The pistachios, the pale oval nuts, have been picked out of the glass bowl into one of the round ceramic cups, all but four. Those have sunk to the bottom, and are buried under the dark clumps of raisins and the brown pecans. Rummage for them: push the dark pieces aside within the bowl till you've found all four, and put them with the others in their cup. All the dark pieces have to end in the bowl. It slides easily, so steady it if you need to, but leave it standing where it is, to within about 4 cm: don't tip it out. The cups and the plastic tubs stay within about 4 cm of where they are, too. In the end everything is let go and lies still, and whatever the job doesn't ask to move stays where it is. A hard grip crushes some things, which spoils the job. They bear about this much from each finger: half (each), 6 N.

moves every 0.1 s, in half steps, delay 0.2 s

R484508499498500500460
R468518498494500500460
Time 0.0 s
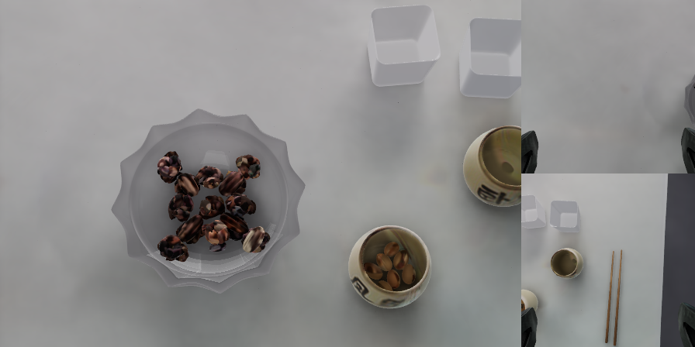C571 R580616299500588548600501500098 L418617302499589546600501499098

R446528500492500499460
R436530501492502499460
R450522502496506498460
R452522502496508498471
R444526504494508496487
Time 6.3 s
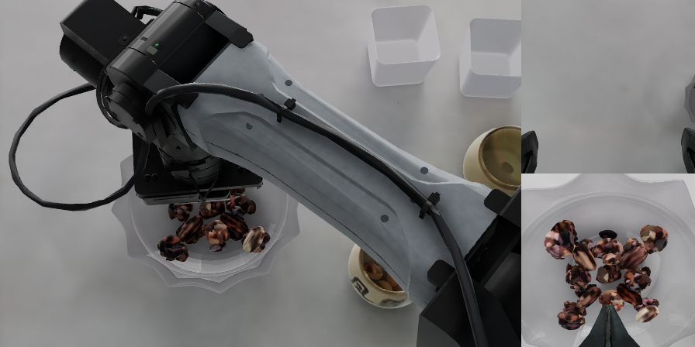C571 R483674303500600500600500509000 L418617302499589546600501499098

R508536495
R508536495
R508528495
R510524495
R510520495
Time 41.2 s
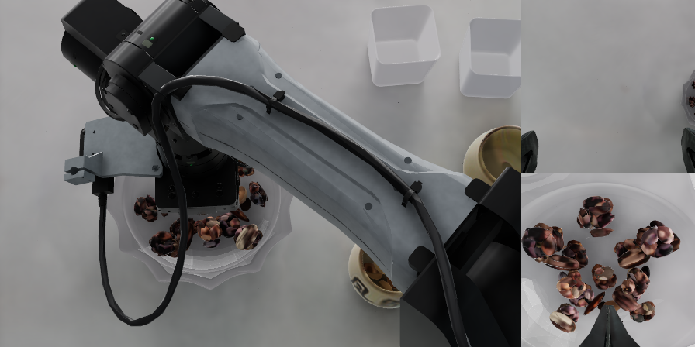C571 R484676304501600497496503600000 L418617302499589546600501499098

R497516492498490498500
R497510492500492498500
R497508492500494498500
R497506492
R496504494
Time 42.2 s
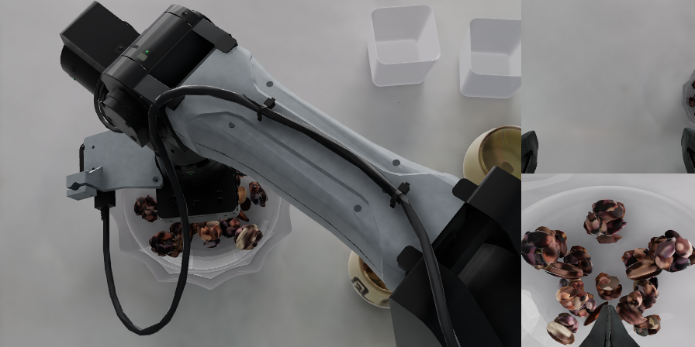C571 R483680303502600497490503599000 L418617302499589546600501499098

hold
R502506498500500500490
R502512496
R504520496
R502520496
R500520500
R500522500
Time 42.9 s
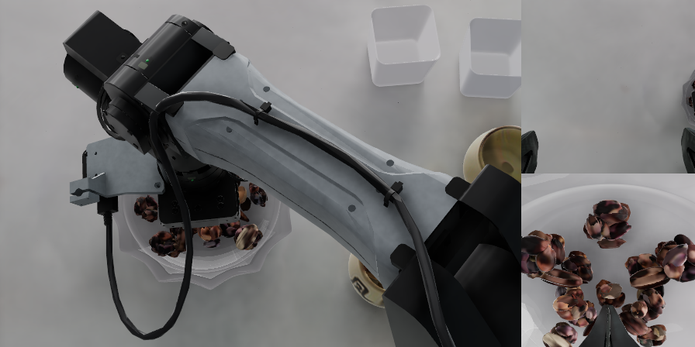C571 R483683303503600497490503599000 L418617302499589546600501499098

R498510502
R502504500
R502498500498500498540
R502498500498500500540
R500498502500502500540
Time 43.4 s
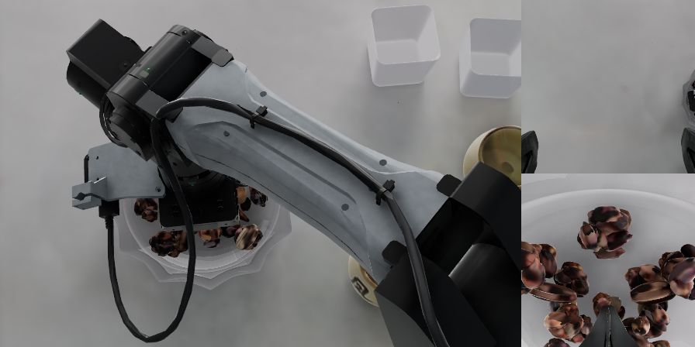C571 R483686303502600497490503599008 L418617302499589546600501499098

R500496502500502500540
R500494502500502500531
R498494502500502502512
R496496504
R498496504
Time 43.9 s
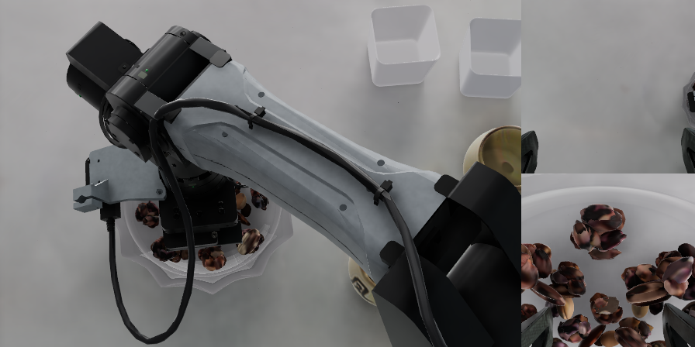C571 R483686302503600496490504599077 L418617302499589546600501499098

R498496504
R493492511502502504496
R487488515504502506500
R487478513504500504500
R491474509
R494464506502500502460
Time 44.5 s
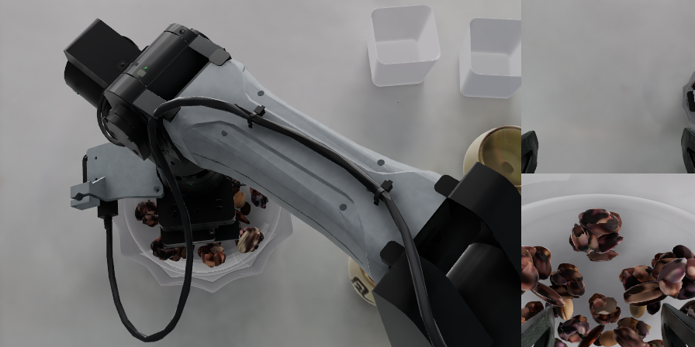C571 R483686303502600497490503599074 L418617302499589546600501499098

R500456504500502500460
R500452498500502500464
R500452494502500502482
R510468473500500500491
R517474459
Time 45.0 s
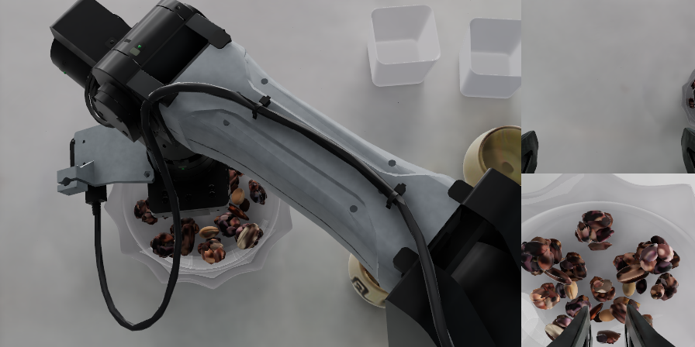C571 R481678304501600498490502599026 L418617302499589546600501499098

R519474454
R509478465
R506486475504502506500
R510494479
R509494481
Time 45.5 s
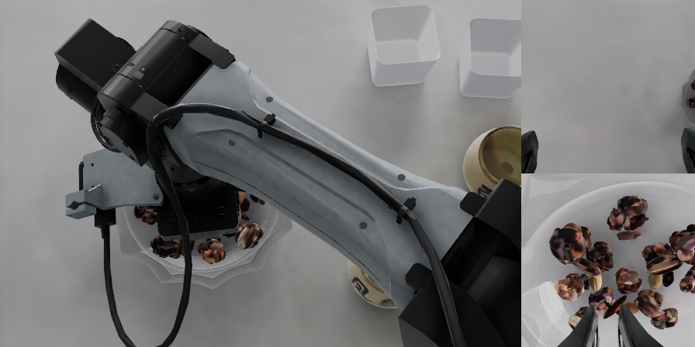C571 R484679299503600496489504599017 L418617302499589546600501499098

R503490486
R499484490
R497484492
R500486494502500504500
R500488494
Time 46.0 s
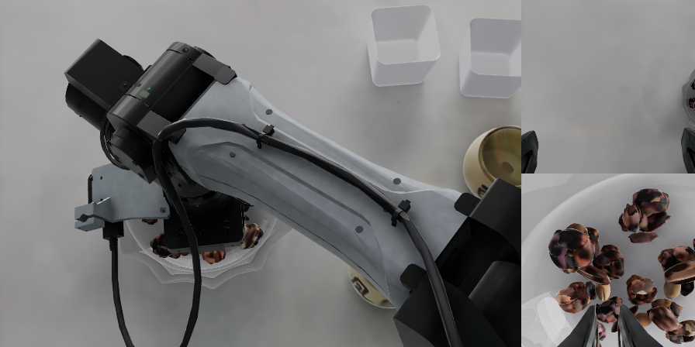C571 R485683297504600496490505599017 L418617302499589546600501499098

R499488492
R499488492
R501488492
R501486492
R501486492
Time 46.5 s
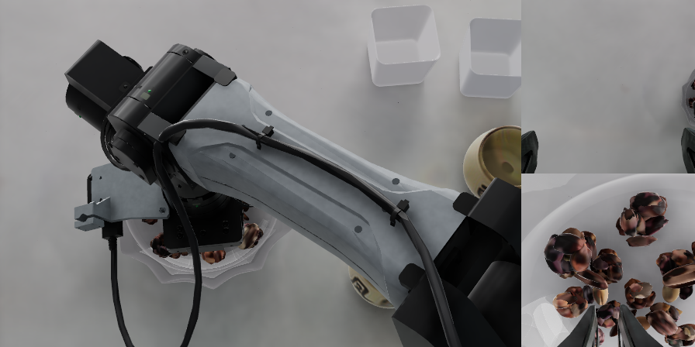C571 R485683297504600496490504599017 L418617302499589546600501499098

R501486492
R499486492
R498484494
R498484498
R498490500
hold
